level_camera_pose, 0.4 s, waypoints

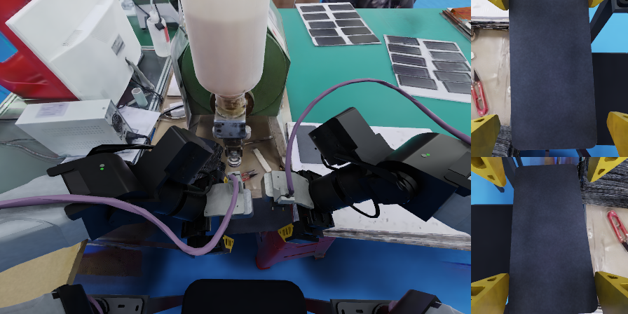R 90 400 129, -57 82 -1, -1 1 100, 71. L -20 412 124, 59 80 3, 3 1 -100, 91. Camera 561, -1 84 54, 100 1 0
R522600282443582499499501600071 L495603281559580503503501400091

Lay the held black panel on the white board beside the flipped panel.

R526599282443582499499500600064 L493602281560580503503501400091
